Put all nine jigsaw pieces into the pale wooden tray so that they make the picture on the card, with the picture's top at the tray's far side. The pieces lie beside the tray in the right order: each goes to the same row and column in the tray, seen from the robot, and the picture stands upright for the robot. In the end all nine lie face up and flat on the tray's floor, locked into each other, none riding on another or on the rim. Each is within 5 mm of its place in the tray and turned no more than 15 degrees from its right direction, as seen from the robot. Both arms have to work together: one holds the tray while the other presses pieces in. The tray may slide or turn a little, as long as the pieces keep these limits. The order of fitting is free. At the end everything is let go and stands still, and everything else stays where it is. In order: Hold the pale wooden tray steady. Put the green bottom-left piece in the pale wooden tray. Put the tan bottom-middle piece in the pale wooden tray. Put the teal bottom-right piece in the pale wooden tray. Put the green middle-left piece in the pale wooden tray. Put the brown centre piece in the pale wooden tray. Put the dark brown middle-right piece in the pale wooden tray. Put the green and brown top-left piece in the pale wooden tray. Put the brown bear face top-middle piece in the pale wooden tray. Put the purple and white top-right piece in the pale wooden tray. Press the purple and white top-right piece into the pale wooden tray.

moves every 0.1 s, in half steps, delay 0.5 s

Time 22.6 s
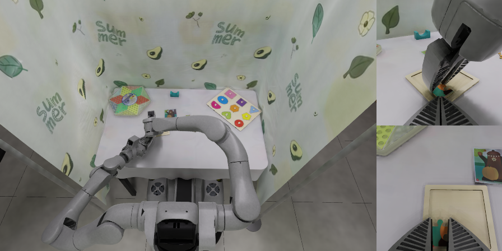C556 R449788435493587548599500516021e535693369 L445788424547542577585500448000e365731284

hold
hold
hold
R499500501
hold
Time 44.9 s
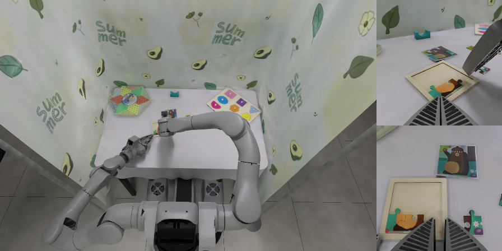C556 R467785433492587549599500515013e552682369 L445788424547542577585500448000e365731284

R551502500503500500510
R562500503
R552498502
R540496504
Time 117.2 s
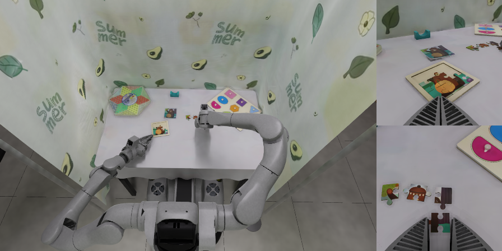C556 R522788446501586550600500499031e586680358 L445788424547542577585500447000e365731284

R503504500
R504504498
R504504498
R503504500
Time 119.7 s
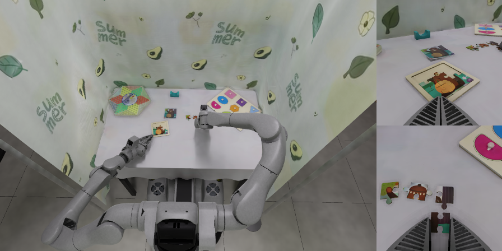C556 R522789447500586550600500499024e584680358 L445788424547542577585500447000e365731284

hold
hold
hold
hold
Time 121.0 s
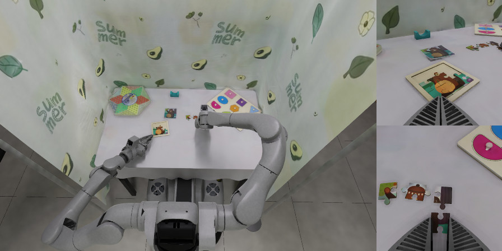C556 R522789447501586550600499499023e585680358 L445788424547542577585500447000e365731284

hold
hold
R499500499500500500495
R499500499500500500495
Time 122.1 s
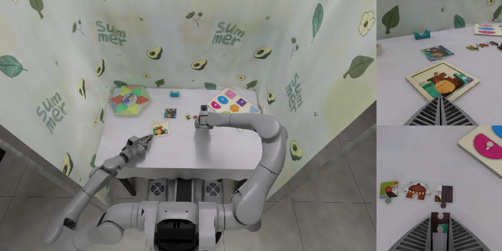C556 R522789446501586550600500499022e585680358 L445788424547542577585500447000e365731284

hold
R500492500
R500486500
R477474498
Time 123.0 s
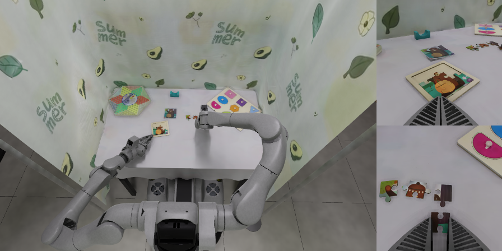C556 R522788445501587549600500499022e584679358 L445788424547542577585500447000e365731284

R362502485500488500500
R362502485500486500500e414534527
R379512485500486500500e423538522
R396524484500488500500
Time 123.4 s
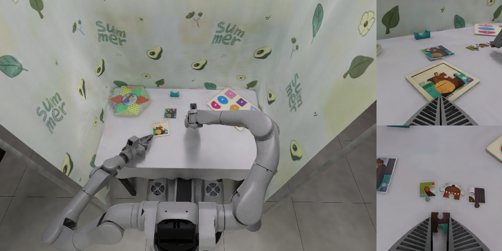C556 R504783443498587550600500505022e574677362 L445788424547542577585500447000e365731284

R426520489501494499500
R449514494
R474510498
R489506501
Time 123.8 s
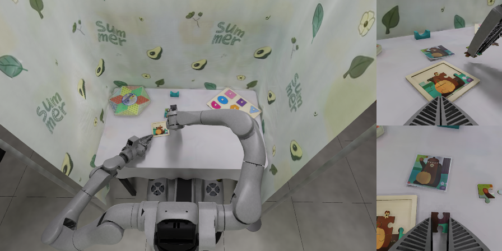C556 R477783440493587549599500513022e558681368 L445788424547542577585500447000e365731284

R494502503
R496502504
R497500506
R497500506
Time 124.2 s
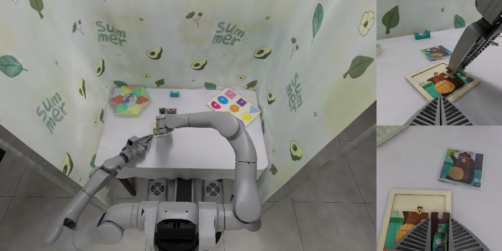C556 R464787438492587549599499517022e548686370 L445788424547542577585500447000e365731284

R497498506
R499498507
R499498507
R499498507
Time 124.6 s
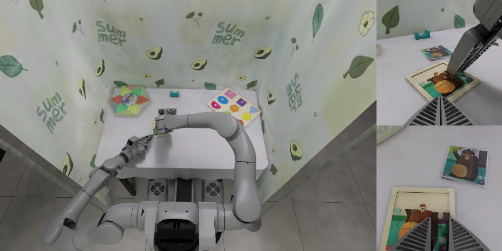C556 R463788438492587548599499517022e547687370 L445788424547542577585500447000e365731284

R500498506
hold
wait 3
R501502501
hold
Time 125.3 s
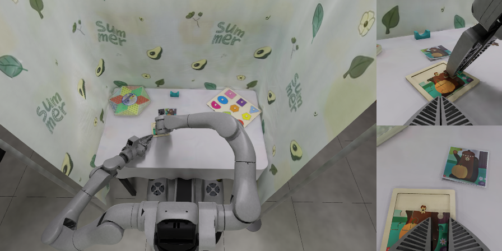C556 R463788438492587549599500517022e547687370 L445788424547542577585500447000e365731284

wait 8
R500500500500500500514
R500500500500500500508
hold
hold
R500496500
R500494500
R500494500
R500494500
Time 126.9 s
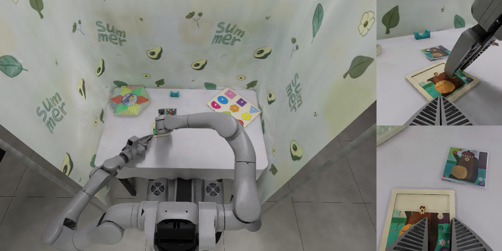C556 R463788439492587549599499517030e547687370 L445788424547542577585500447000e365731284

R500496500
R500496500
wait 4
R499500499500500500482
R499500499500500500482
R499504499500500500493
R499506499
R499508499
R499510499
R497508500
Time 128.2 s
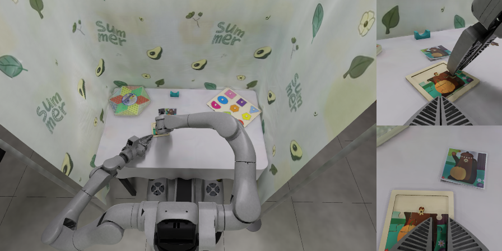C556 R464787439492587549599499517014e547687370 L445788424547542577585500447000e365731284

R499506501
R501504501
R501504501
R501504501
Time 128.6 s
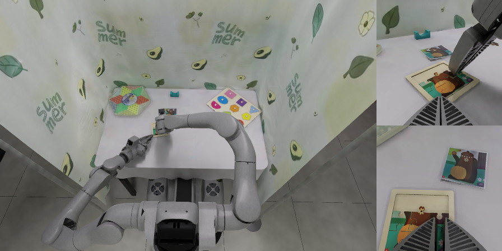C556 R463788439492587549599499517010e547687370 L445788424547542577585500447000e365731284

R501504501
R501504501
hold
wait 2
R500498500
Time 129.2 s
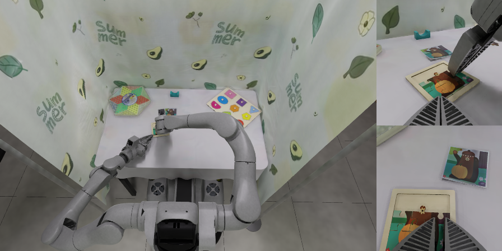C556 R463788439492587549599500517010e546687370 L445788424547542577585500447000e365731284

R500494500
R500490500
R500486500
R519482509
R536478517
R565476532
R587478544500504500500
R603484553
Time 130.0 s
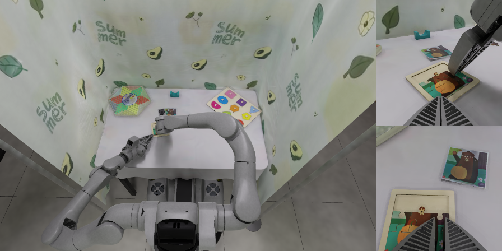C556 R463788439492587550599499517010e547687370 L445788424547542577585500447000e365731284

R607490554500504500500
R600502550500506500500
R589508545e549518493
R564512531500504500500e537520495
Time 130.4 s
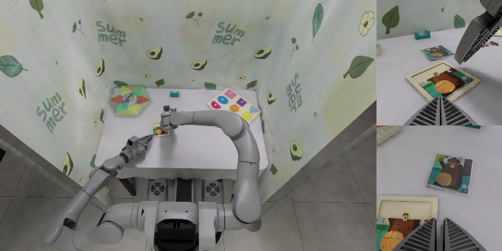C556 R472785443492587549599499517010e553685369 L445788424547542577585500447000e365731284

R543514518
R519506509
R511504502
R503500500
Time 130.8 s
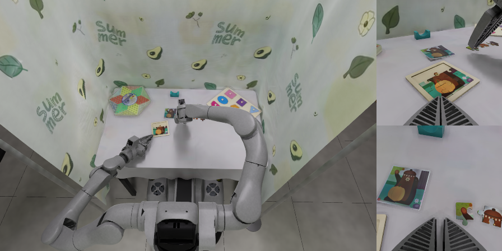C556 R492784454494586550599499514010e564684367 L445788424547542577585500447000e365731284

hold
hold
hold
hold
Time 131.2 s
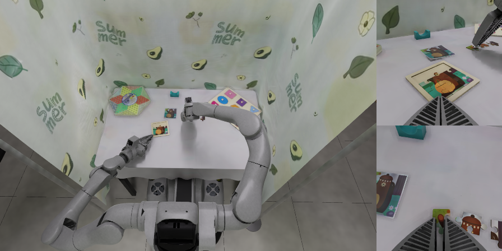C556 R500786458495586550599499512010e569686367 L445788424547542577585500447000e365731284

R499504504500500500519
R499508510500500500519
R498510509500500500510
R498508509
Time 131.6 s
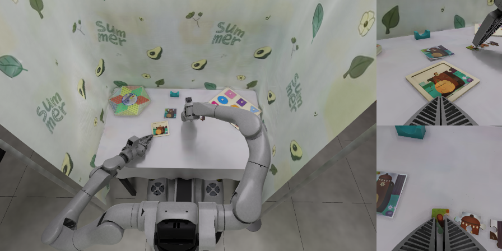C556 R500786458495587550599499512010e569687367 L445788424547542577585500447000e365731284

R497508506
R499508501
R499504499
hold
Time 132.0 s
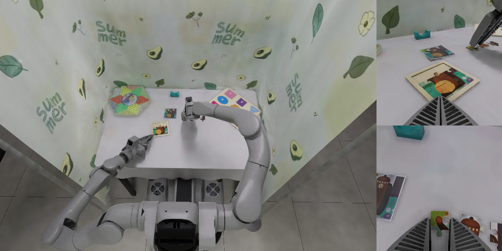C556 R500787459495587550599499512027e568687367 L445788424547542577585500447000e365731284

R497502500
R497504500
R499506499
hold
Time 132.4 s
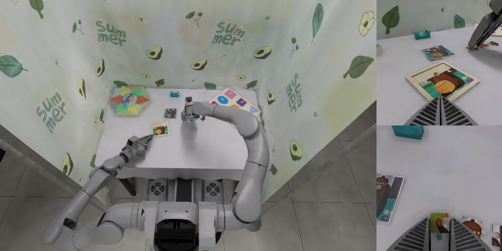C556 R500788460495587550599499512027e568688367 L445788424547542577585500447000e365731284

hold
hold
hold
hold
hold
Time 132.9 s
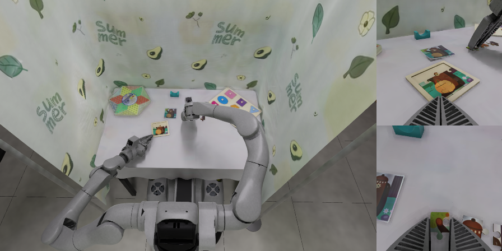C556 R500789460495587550599499512027e567689367 L445788424547542577585500447000e365731284

hold
R499502501
hold
hold
R500500500
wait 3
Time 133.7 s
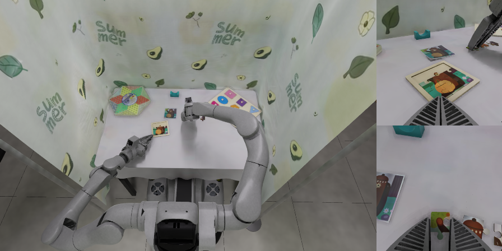C556 R500789460495587550599499512027e567689368 L445788424547542577585500447000e365731284

hold
hold
hold
hold
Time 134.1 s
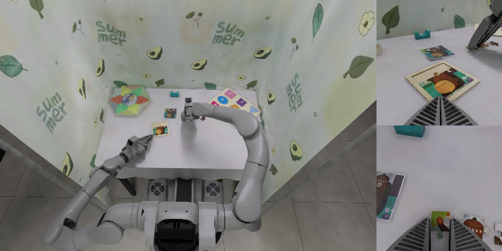C556 R500789459495587550599499512027e568689367 L445788424547542577585500447000e365731284

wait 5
R500500500500500500495
R500502500500500500495
R500500500500500500494
R500500500500500500494
R500500500500500500494
R500500500500500500495
R500500500500500500507
hold
hold
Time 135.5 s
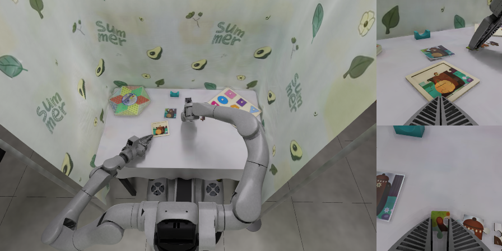C556 R500789459495587550599499512022e568689367 L445788424547542577585500447000e365731284

hold
R500494500
R500486500
R480474492
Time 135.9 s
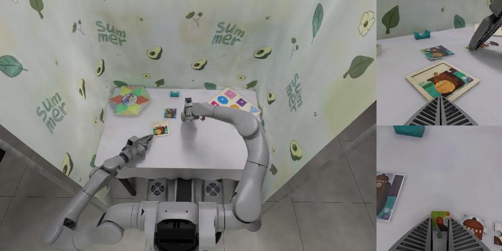C556 R500789459495587550599499512021e568689367 L445788424547542577585500447000e365731284

R458466486
R420470478500496500500
R397476474
R380486469501496501500
R374496464
R372500459500496500500
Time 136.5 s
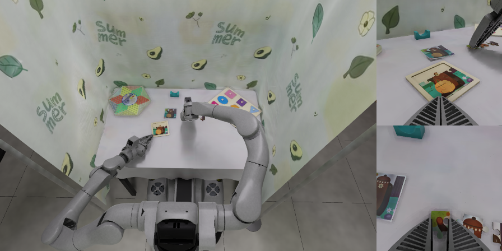C556 R498787458495587550599499511021e566688368 L445788424547542577585500447000e365731284

R369502460500494500500
R384510465e416540497
R399516468e425546494
R434520478
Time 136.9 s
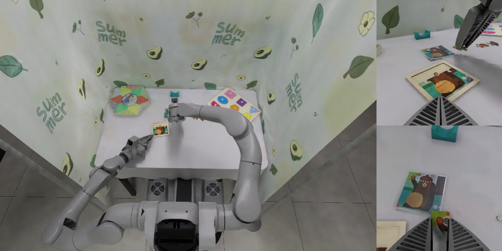C556 R478783453495587550599499513021e554687369 L445788424547542577585500447000e365731284

R454516485
R476508494
R489504498
R494502503
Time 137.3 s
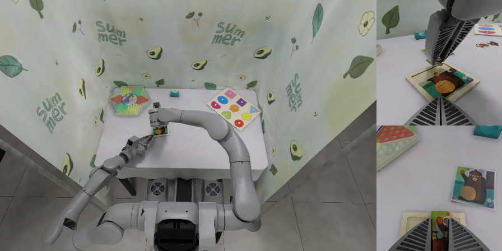C556 R455784446494587550599499515021e537693370 L445788424547542577585500447000e365731284

R496500504
R497500503
hold
hold
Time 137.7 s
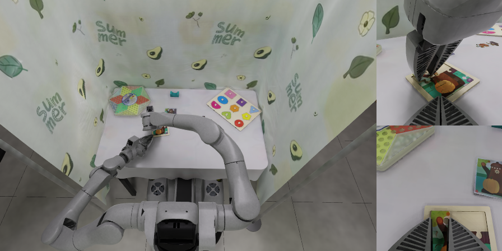C556 R447787443494587549599499515021e530697368 L445788424547542577585500447000e365731284

hold
R497500503e504510501
Re504510501
hold
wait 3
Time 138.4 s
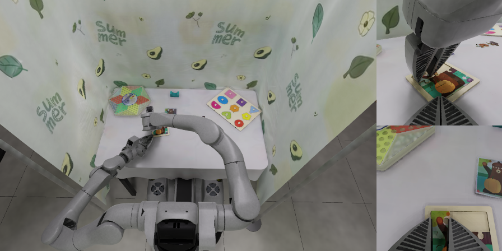C556 R447788443493587550599499515021e529698368 L445788424547542577585500447000e365731284

hold
hold
hold
R500500500500498500514
R500500500500498500508
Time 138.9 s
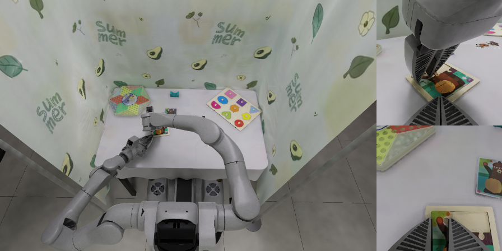C556 R447788443493587550599499515021e529699368 L445788424547542577585500447000e365731284

hold
hold
hold
hold
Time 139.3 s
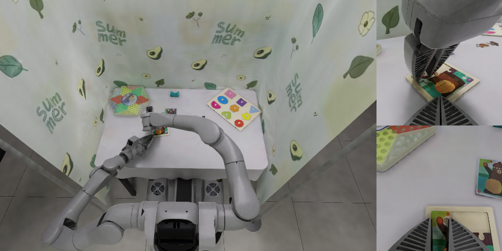C556 R447788443493587550599499516024e529699368 L445788424547542577585500447000e365731284

hold
hold
R501496501
R501492501
R500492500
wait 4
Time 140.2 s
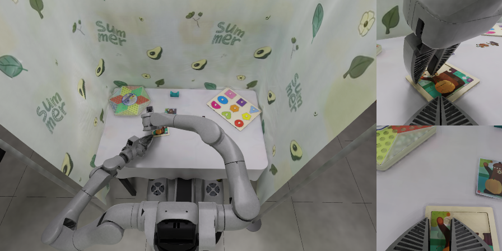C556 R447788443493587550599499516030e530699368 L445788424547542577585500447000e365731284

hold
R500500500499502501482
R500502500499502501482
R501506501500500500493
R500510500
R500510500
R501510501
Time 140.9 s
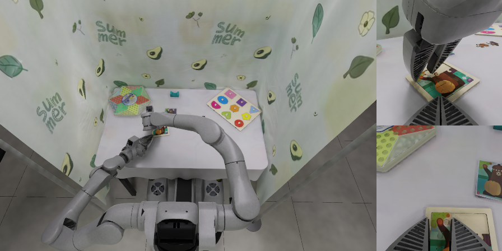C556 R447787443493587550599499516024e530699369 L445788424547542577585500447000e365731284

R503508503
R503506503
R503504503
R503504506
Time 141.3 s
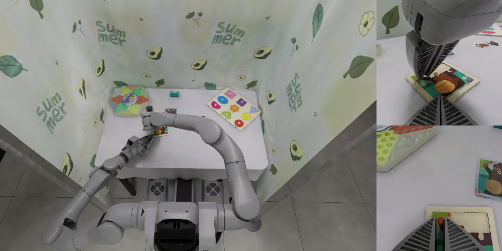C556 R447787443492587549599499516010e530699369 L445788424547542577585500447000e365731284

R503504506
R501504501
hold
hold
hold
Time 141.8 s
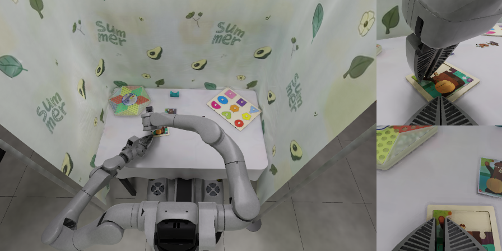C556 R446788443492587549599499516010e530699369 L445788424547542577585500447000e365731284

hold
R500502500
hold
hold
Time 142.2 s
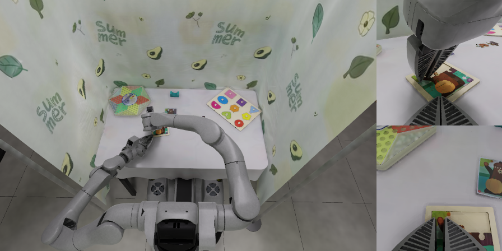C556 R447788443493587549599499516010e530699369 L445788424547542577585500447000e365731284

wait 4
R500498500
R499494499
R499490499
R499486499
R520482505
R540482507499502501500
R573478515499508501500
R596474522499512501500
R615480528500516500500
R622486530500518500500
R623490528500520500500
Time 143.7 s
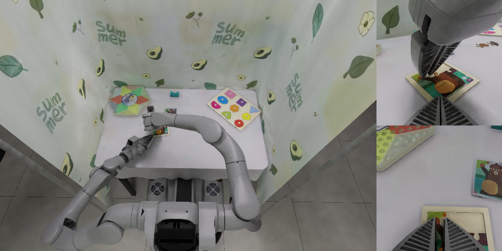C556 R450787444493587550599498516010e533698369 L445788424547542577585500447000e365731284

R623492528501520501500
R622494530500520503500e572472487
R622496530499518501500e566474484
R605496528501516501500
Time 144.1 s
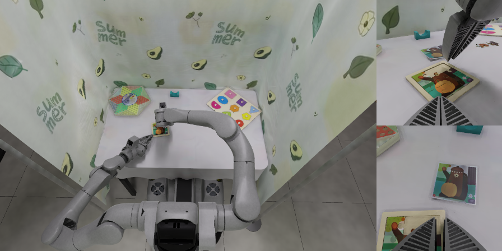C556 R468784447497587550600499509010e547693370 L445788424547542577585500447000e365731284

R594508521501516501500
R569508517501512501500
R547504513500508500500
R523500507
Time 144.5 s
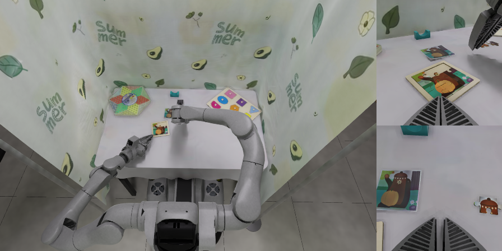C556 R493785453503587549600499496010e562690369 L445788424547542577585500447000e365731284

R510498504
hold
hold
hold
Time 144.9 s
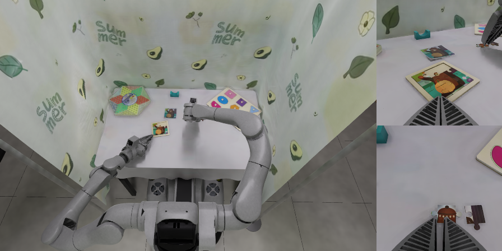C556 R509787456507587549599499487010e570689367 L445788424547542577585500447000e365731284

hold
hold
R499502507500500500523
R499506513500500500523
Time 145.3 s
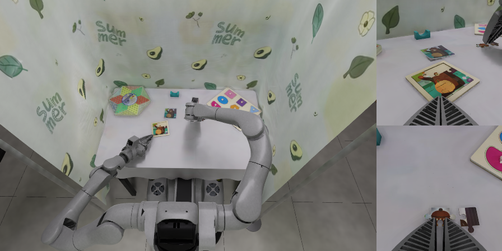C556 R511787457508587549599499486010e571689366 L445788424547542577585500447000e365731284

R498510509500500500512
R497512506
R497512503
R497510500e494494500
R499510499e494490500
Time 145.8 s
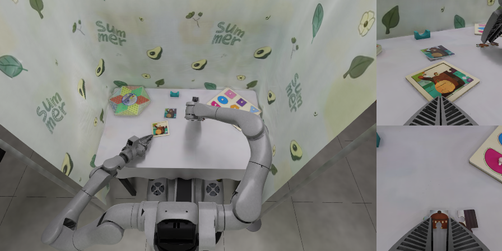C556 R512786458508587549599499485025e571689367 L445788424547542577585500447000e365731284

R494500500
R494500500
R496502499
hold
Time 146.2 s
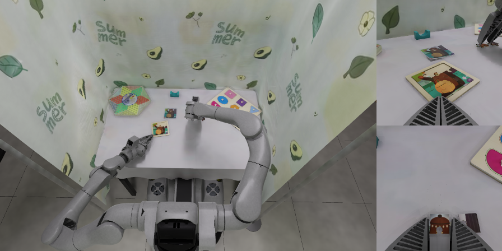C556 R512788460508587549599499485031e570690367 L445788424547542577585500447000e365731284

R496502499
R496502499
R496502499
hold
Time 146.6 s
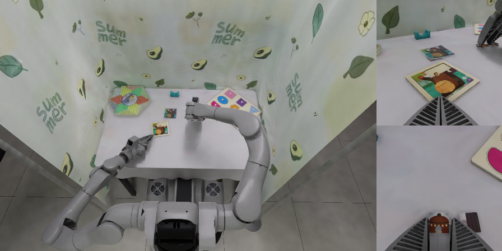C556 R512789460508587549599498486031e569689367 L445788424547542577585500447000e365731284

hold
hold
hold
hold
hold
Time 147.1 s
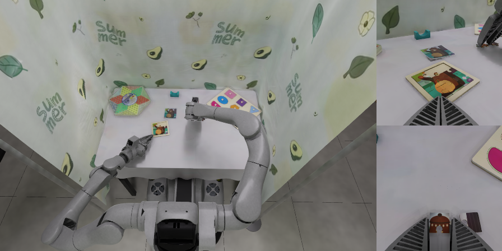C556 R512789460508587549599499486031e569689367 L445788424547542577585500447000e365731284

hold
R500502500
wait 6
R500500500500500500495
R500502500500500500495
R501502499500500500494
R501500499500500500494
R501500499500500500494
R503500500500500500494
R503500500500500500495
R503500500500500500495
R503500500500500500507
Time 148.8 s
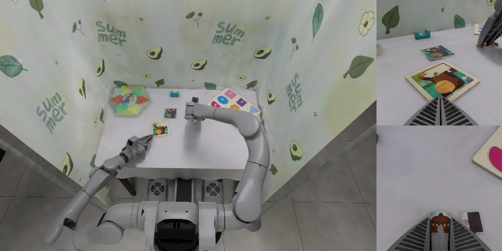C556 R512789460508587549599499485024e569689367 L445788424547542577585500447000e365731284

hold
R503494500
R501486499
R478474494500498500500
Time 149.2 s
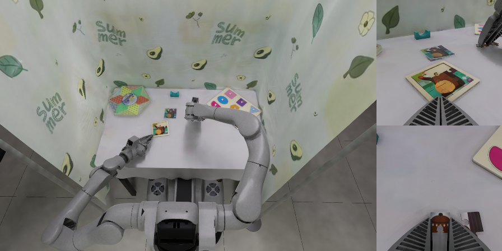C556 R511789460508587549599500485023e569689367 L445788424547542577585500447000e365731284

R454466488500494500500
R411468482500488500500
R387476473500482500500
R370486468500478500500
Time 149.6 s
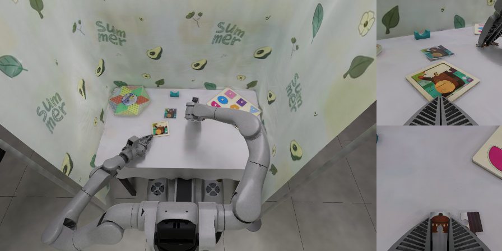C556 R512789460508587549599500485023e569689367 L445788424547542577585500447000e365731284

R365494464500476500500
R362500461499476501500
R361500463499476501500
R377508466500478500500
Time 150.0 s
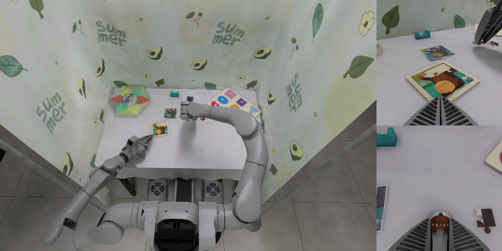C556 R501784457506587549599499490023e564687368 L445788424547542577585500447000e365731284

R389516467499480499500
R421516477500488500500
R444512484500494500500e466528499
R470506494e483522501
